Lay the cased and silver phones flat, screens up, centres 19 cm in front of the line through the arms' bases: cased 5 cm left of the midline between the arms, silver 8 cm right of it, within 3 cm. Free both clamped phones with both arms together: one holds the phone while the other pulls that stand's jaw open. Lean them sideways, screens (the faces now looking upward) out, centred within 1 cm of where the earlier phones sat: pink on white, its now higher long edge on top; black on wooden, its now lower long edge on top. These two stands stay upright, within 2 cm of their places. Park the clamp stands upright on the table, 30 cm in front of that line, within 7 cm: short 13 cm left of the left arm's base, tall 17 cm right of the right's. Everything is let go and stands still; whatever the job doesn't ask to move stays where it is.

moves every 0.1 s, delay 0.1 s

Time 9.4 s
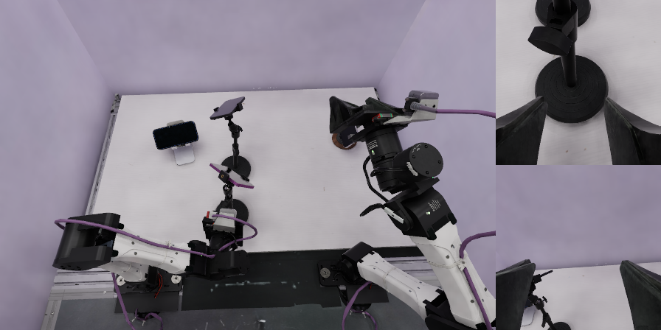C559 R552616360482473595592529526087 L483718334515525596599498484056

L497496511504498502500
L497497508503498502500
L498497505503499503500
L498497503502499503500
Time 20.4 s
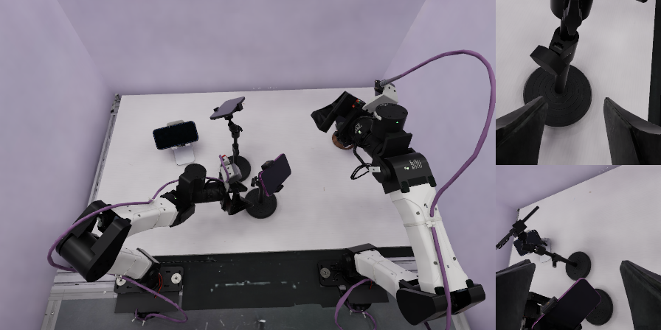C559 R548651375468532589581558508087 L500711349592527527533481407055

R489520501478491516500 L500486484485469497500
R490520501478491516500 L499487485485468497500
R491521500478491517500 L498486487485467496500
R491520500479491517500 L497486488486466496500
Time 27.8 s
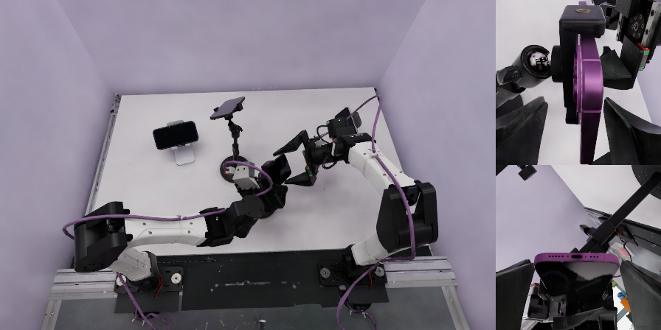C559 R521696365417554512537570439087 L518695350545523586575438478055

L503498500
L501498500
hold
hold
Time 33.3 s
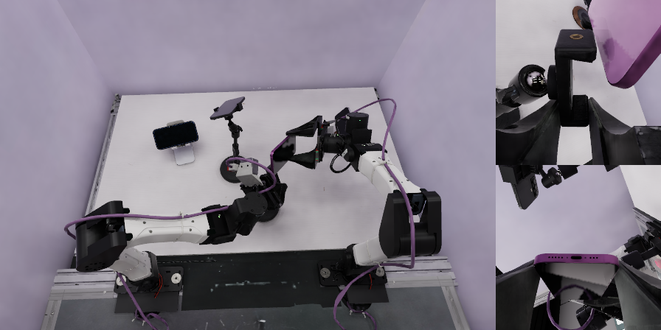C559 R526680375407523528507587452072 L520691350546523586574437477024

R528519504493499489490 L492486506
R523523504494501488490 L493481504
R516528505494502488490 L493476503
R509535509495505486490 L484474509502499499490
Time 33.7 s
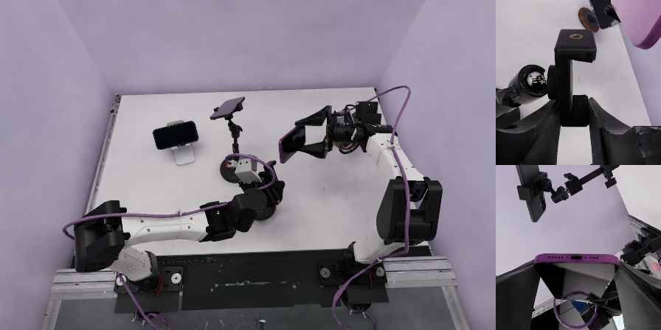C559 R533678383409530530512586450072 L519691352544525586576439479024

R508540515496508484490 L477472514502498498490
R507544520498512480490 L467470520502497497490
R505545523500514477490 L462469523503496496490
R505544523501514477490 L458470521504496495490
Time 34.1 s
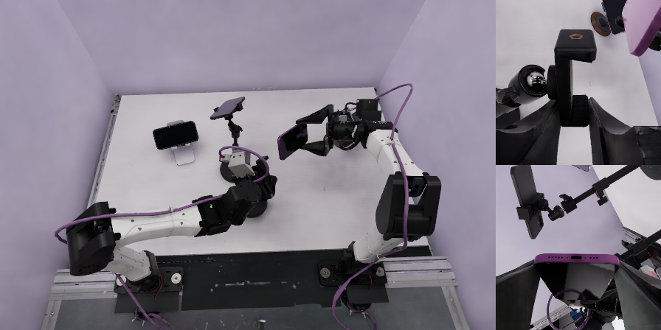C559 R535682387413536534514584448072 L513690355540529587579441483024

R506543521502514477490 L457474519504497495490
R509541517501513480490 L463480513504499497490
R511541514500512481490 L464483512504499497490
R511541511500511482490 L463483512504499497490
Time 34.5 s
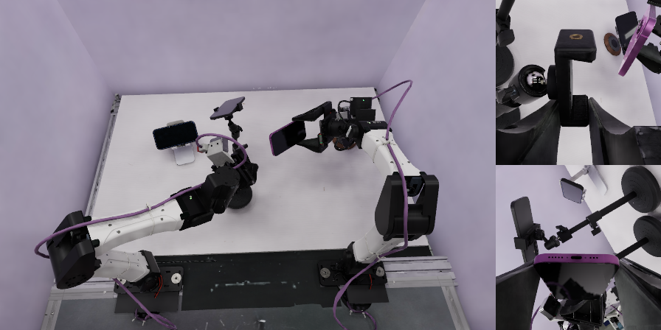C559 R534686394424546546520583449072 L498686363533529590579440490024

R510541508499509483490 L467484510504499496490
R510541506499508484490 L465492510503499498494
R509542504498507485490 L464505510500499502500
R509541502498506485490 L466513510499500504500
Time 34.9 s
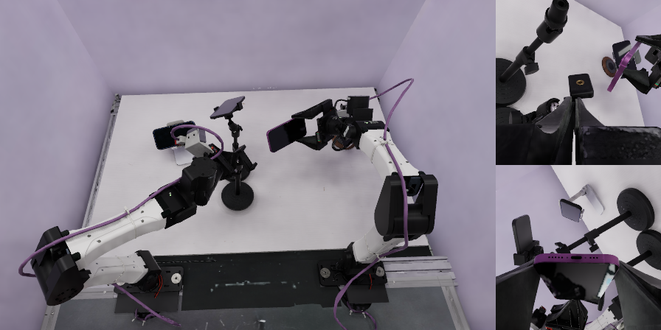C559 R535688398431550553522584450072 L486678368529522593576435492000

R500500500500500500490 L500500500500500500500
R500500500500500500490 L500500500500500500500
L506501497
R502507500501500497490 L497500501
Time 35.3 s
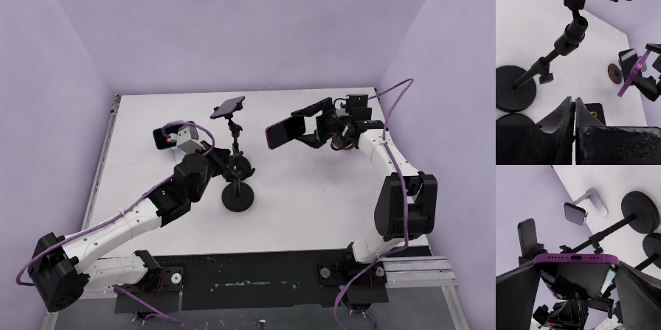C559 R534686399432549554520584449072 L482678370526522594576436494000

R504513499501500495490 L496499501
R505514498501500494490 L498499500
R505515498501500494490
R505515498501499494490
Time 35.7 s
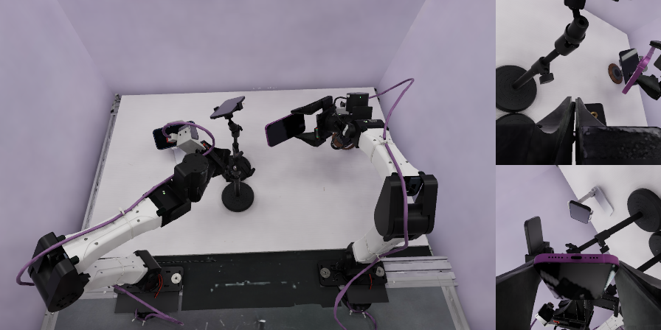C559 R534685400431548554518584449072 L482678371526522594576436494000

R505515498501499494490 L497497493
R505514498501500494490 L496496486
R503514498500500495490 L491497475501501501500
R503513498499501496490 L486500469501500503500
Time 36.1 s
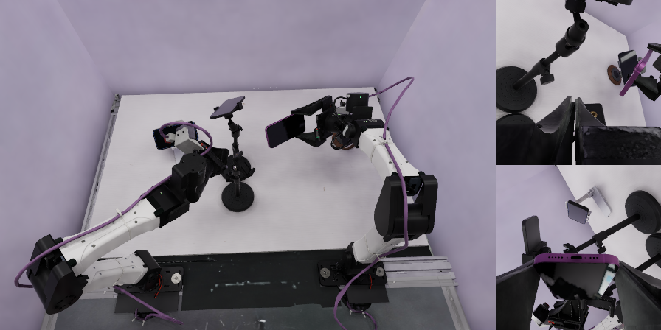C559 R534685400431548554520585451072 L481677370525522594576435494000

R503511498498501497490 L481514468503500510500
R502507498 L475530472505498517500
R501504499 L481547478505498524500
R500502498 L489555481506499527500
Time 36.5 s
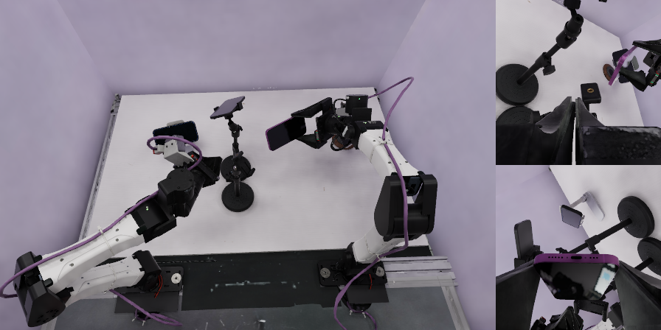C559 R535688400433550555523584452072 L477673361526516595575435490000

R500502498 L497542487506500522500
R499501498 L502539488506500520540
L506535489507500517540
L511539487507501517540
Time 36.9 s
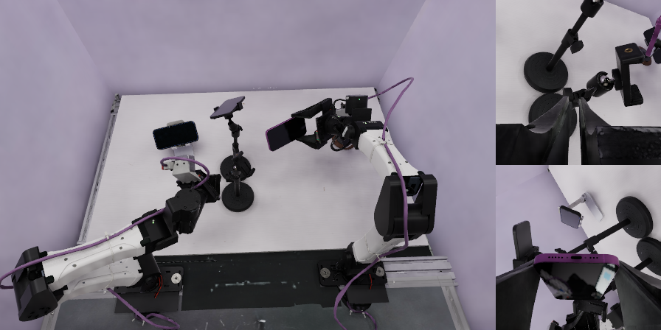C559 R535688399433551555524584451072 L475688355523518595588455487022

L509545483506501519518
L506542482507501518514
L503536482508500516507
L500537481508500517500
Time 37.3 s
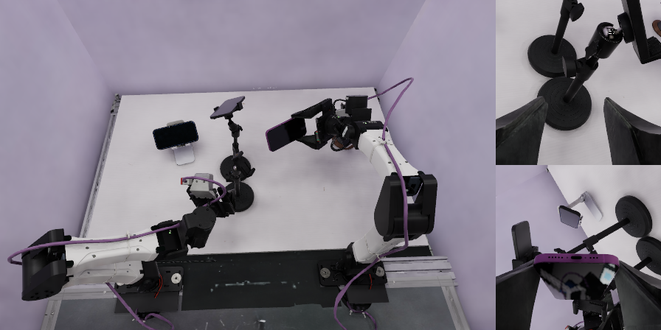C559 R535689399433551554524584450072 L480701349525519595594471481055

L499537479508500517500
L498534479508501516500
L497533486508501515500
L496531493508500514500
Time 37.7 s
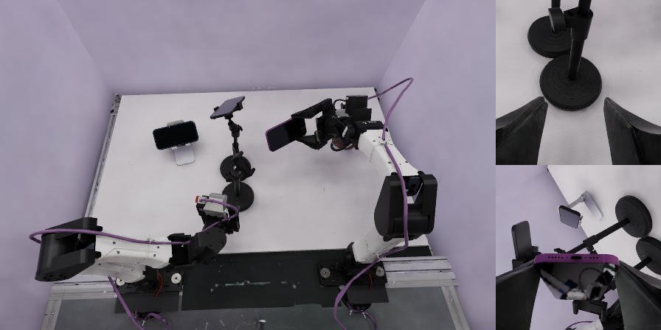C559 R535689399433551554524584450072 L483713343525518595596489476055

L495521498506499510500
L498511506505500506500
L500501513503500501500
L500502517
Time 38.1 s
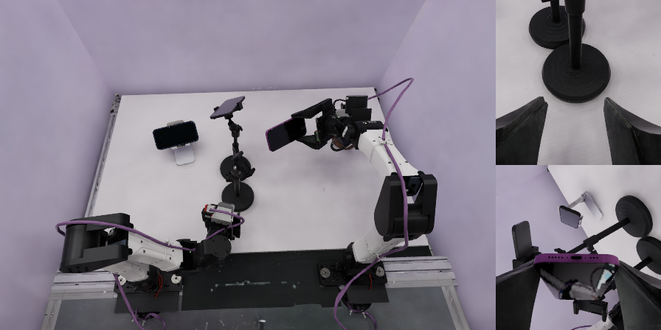C559 R535689399433551554523583450072 L483719342524516596597498476055

L500506516501501503500
L502505508501503503500
L504504505501504503500
L504503505501503502500
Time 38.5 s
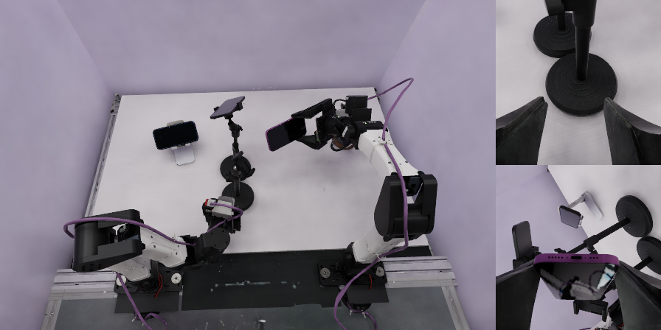C559 R535689399433551554523583450072 L483719347522515596598499478055

L503504507501503502500
L503504508500502502500
L504502508500503502500
L505501506500503501500
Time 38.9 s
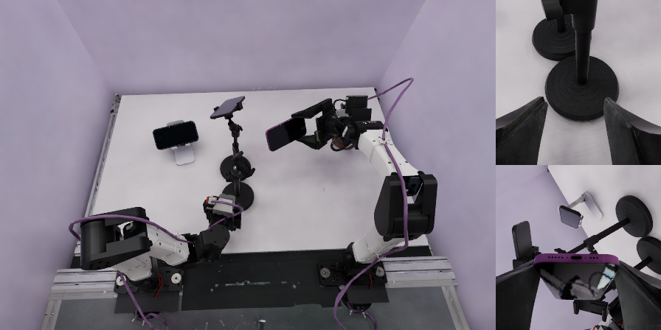C559 R535689399433551554523583450072 L483720349522515596597500478055

L505501503501503501500
L505502500501503502500
L504501499501503502500
L503500499
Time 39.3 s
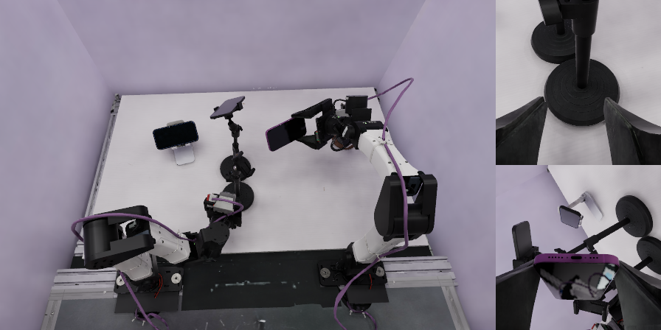C559 R535689399433551554523583450072 L484720351523515596597500477055

L503500499
L502501499
hold
hold
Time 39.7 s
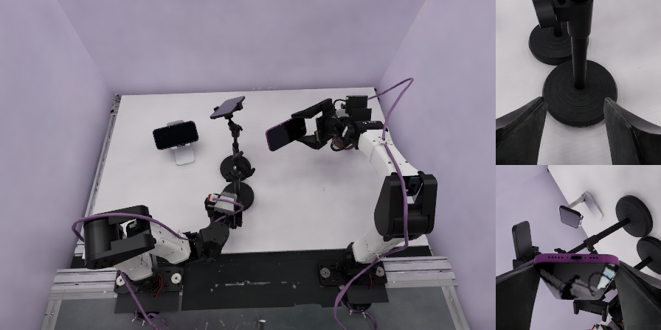C559 R535689399433551554523583450072 L484720351524515596597500476055

hold
hold
hold
L501502506
L503503511499501500500
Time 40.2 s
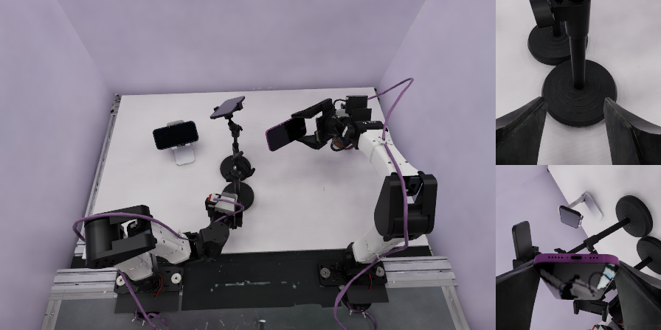C559 R535689399433551554523583450072 L485720351525515596597501475055

L505504517
L508501519499503499500
L512499520500503498500
L512498519501503498500
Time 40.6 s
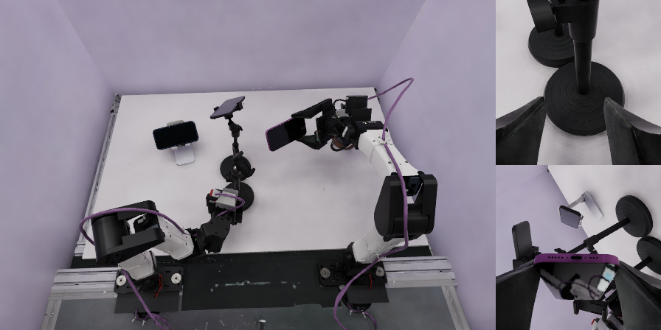C559 R535689399433551554523583450072 L484723355524517596597502475055

L512497517501502498500
L511496516
L509495515
L508496514
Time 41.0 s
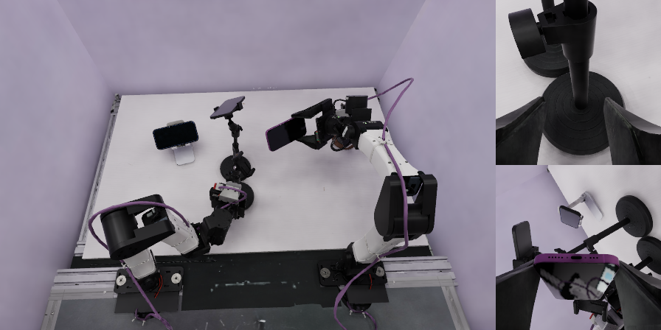C559 R535689399433551554523583450072 L487724361526517595596502474055

L507497513
L507497512
L506495510
L505495509
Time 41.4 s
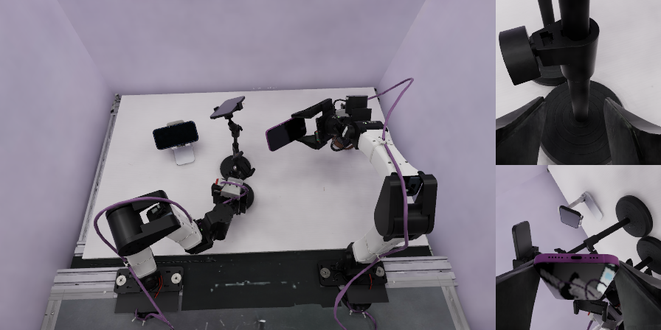C559 R535689399433551554523583450072 L488724364525517595597502474055

L504496506
L503496505
L503496503
L502495503
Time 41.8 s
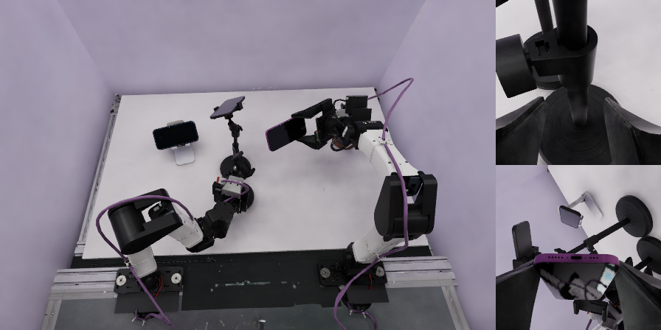C559 R535689399433551554523583450072 L488724365526517595596502473055

L502495503501500498460
L502495503501500498460
L502495503501500498460
L501496502501499499483
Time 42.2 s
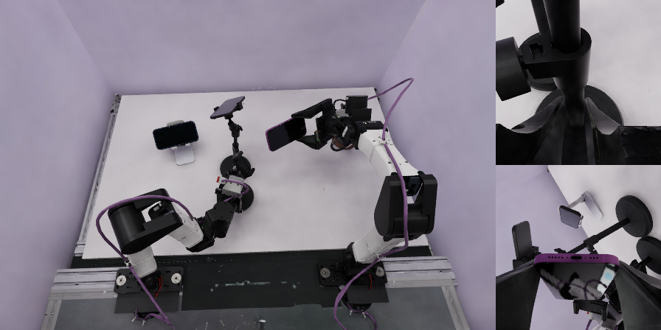C559 R535689399433551554523583450072 L489724365527517595596502472016

L500497502501499499485
L500497502501499499485
L500497502501499499485
L500497502
L500497501
L500497501
L500497501
L500491501
L500485501
L496478504500498500490
L491472506501496499490
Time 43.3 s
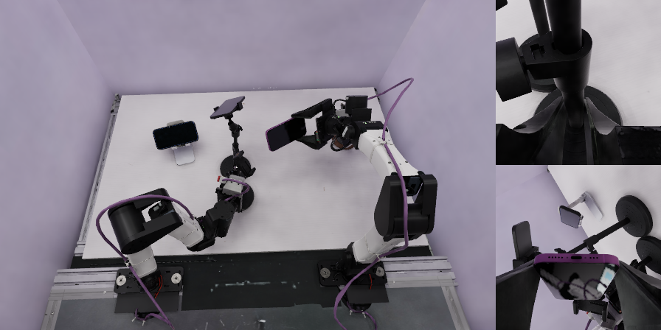C559 R535689399433551554523583450072 L489724366527517595596502472016

L479471513502491498490
L471472519503487496490
L462478522503483496490
L455482523503480496490
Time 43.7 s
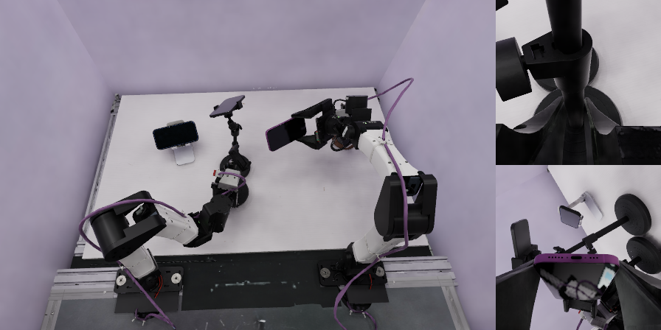C559 R535689399433551554523583450072 L483720369520519596598504478016

L462484518503483496490
L464483515504484495490
L462484514504484495490
L465484512504485495490
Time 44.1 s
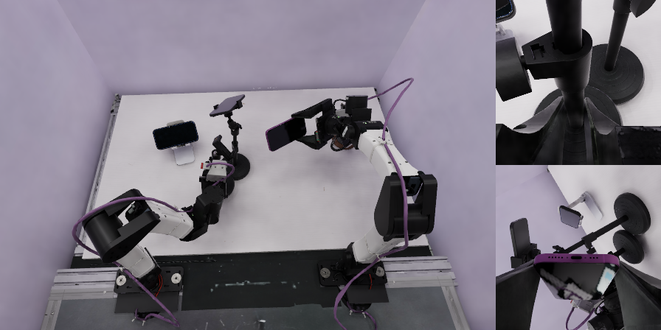C559 R535689399433551554523583450072 L471718375503518598600506496015

L460485513504484495490
L458486512504483495490
L463487510504485495490
L460487510504484495490
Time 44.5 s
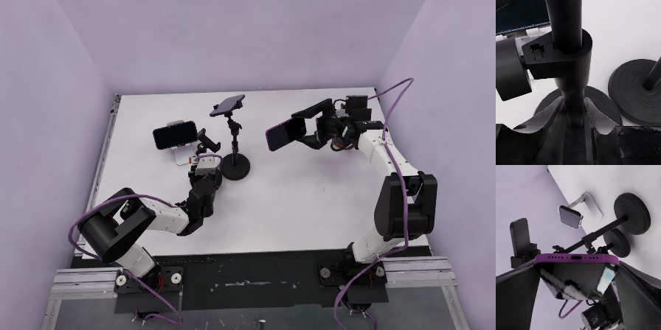C559 R535689399433551554523583450072 L459717380488517598599506511015

L460486511504483495490
L463486510504485495490
L460485510504483495490
L460483510505483495490
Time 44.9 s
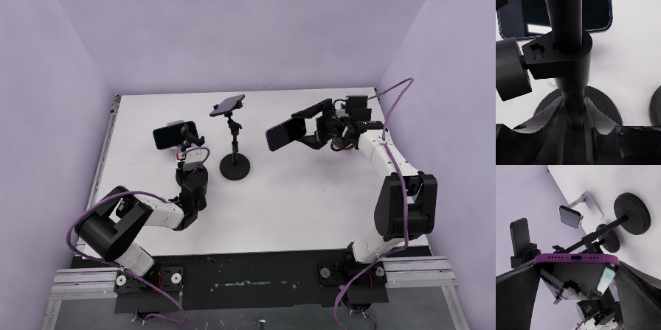C559 R535689399433551554523583450072 L448717383474518595596508525015

L465481509506485494490
L462480507507484494490
L460481504507484494490
L463482503507485495490
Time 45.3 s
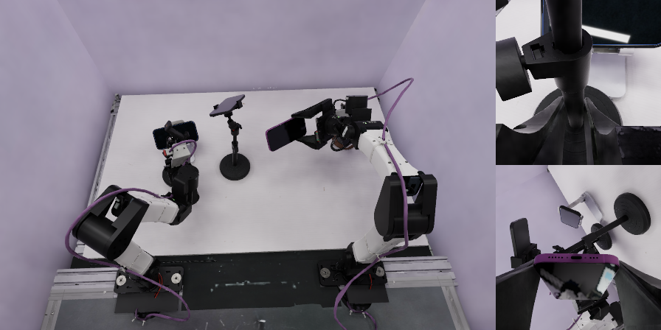C559 R535689399433551554523583450072 L434717385458518589591509541015

L461482500507484495490
L460483498507484495490
L464483497507486495490
L460483495507485496490
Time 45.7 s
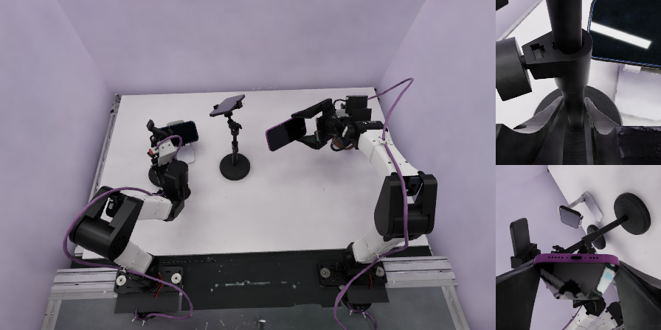C559 R535689399433551554523583450072 L421717385445518582584509554015

L459484493506484496490
L463486493506486496490
L461486491506485497490
L460485490506485497490
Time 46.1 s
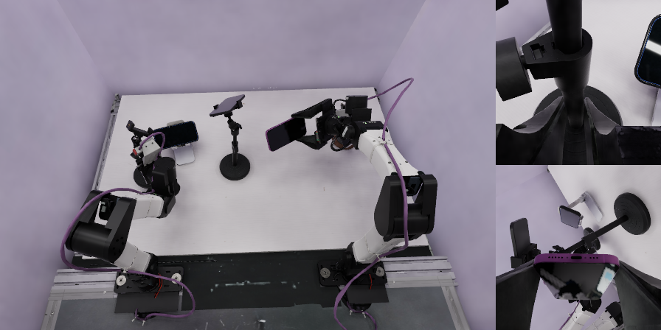C559 R535689399433551554523583450072 L408715383434518573575508566015

L464485491507486497490
L461484489507485497490
L461483489508485498490
L465483490507487498490
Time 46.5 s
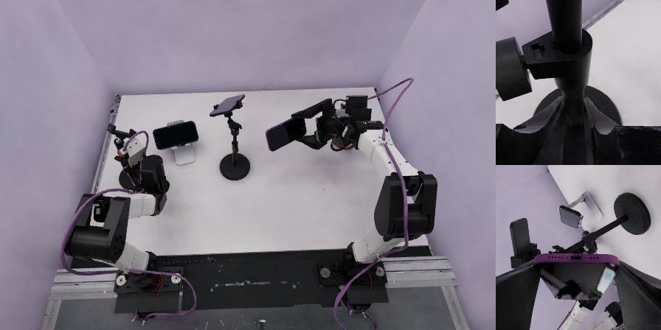C559 R535689399433551554523583450072 L397715380426518564566509574015

L466483489508487498490
L470482490508489498490
L473482491508490498490
L478487493508491499490
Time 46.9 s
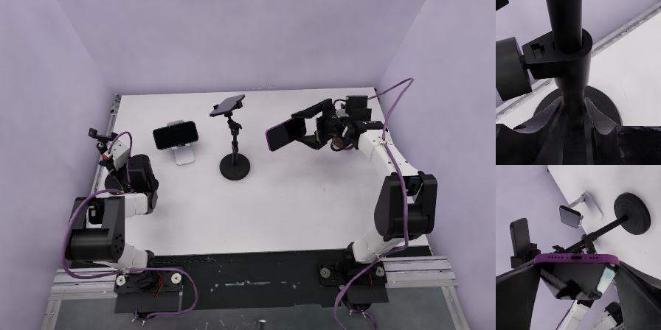C559 R535689399433551554523583450072 L384715375417519552554509584015

L485491496508494499490
L490495499508495499490
L492496500508496499490
L496499501508497499490
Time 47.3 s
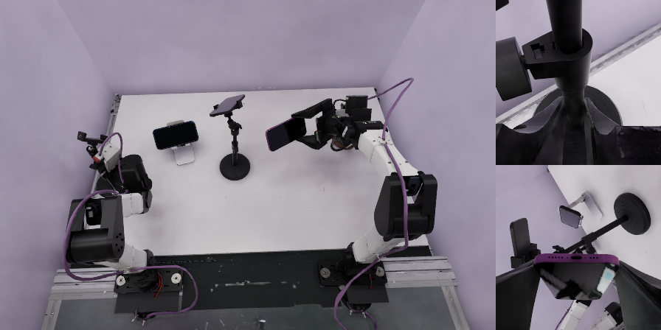C559 R535689399433551554523583450072 L379714372414518547549509587015

L498499502508498499490
L500499502509499499490
L500501501509499499490
L501502500508499499490
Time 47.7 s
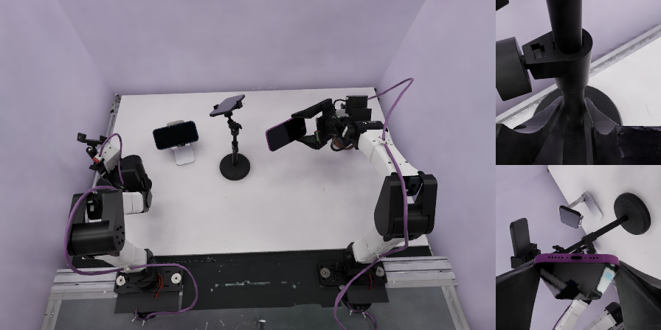C559 R535689399433551554523583450072 L378716372413519545548509588015

L501502498507499499490
L501500497507499499490
L501498497507499499490
L501497497507499499490
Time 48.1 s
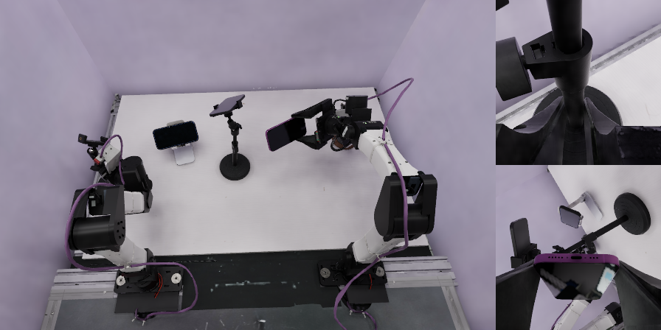C559 R535689399433551554523583450072 L377718373413518546548508588015

L501497497506499499490
L501498497506499499490
L501498497505499499490
L500497499504499499490
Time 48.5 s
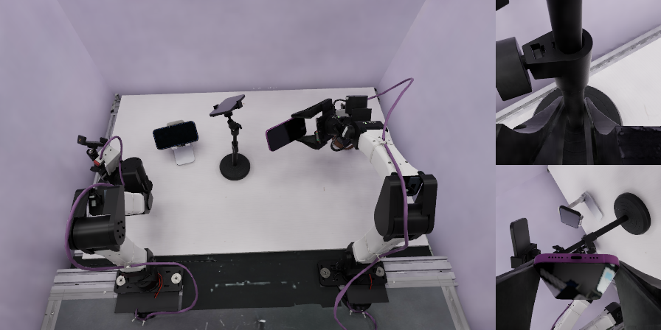C559 R535689399433551554523583450072 L378718372413517546547505588015

L500496500503499500490
L500497500
L500497499
hold
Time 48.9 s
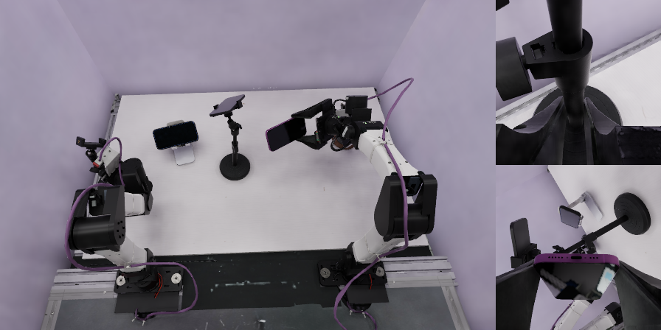C559 R535689399433551554523583450072 L378717372412516546547502588015

hold
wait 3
L500504500
L500509501
L501512501
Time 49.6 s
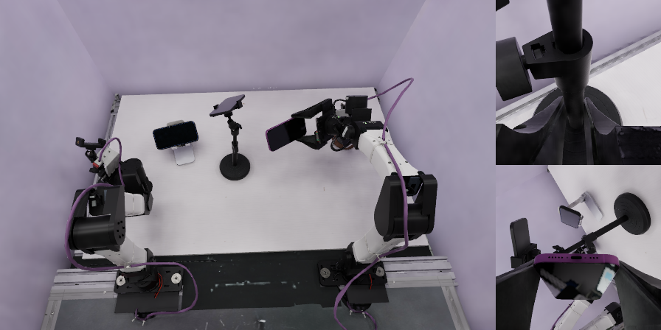C559 R535689399433551554523583450072 L377717372412515545546502589015

L501515501
L500515501
L500513500
L500510501
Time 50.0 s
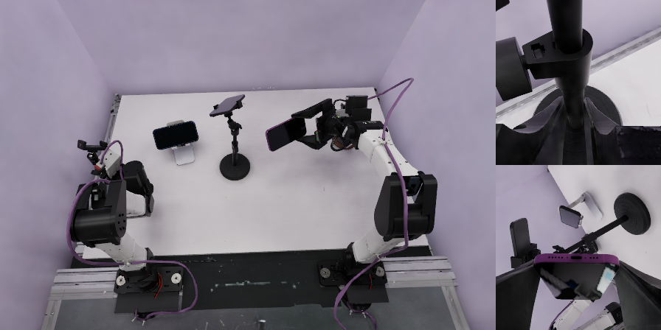C559 R535689399433551554523583450072 L377720372412516545546502589015

L500509501
L500507501
L500506501
L500505500499501500540
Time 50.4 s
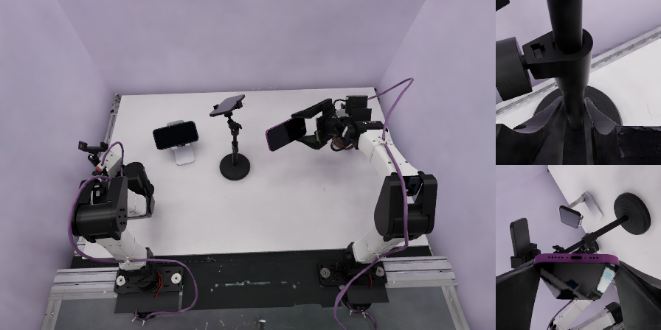C559 R535689399433551554523583450072 L377722372412515545546501589015

L500506500498501500540
L500507500497501500537
L502514498493501499500
L502516497492501499500
